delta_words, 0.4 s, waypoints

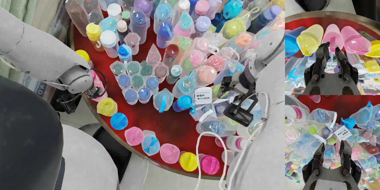R 282 637 106, -13 96 -23, -87 0 49, 50. L -202 794 158, 1 100 0, -60 1 80, 14. Camera 944, 0 99 17, 100 0 0

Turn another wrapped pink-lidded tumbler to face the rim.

R left 1 down 1 near 1 tipaway 0 open 1 L up 2 near 2 ccw 19 close 9
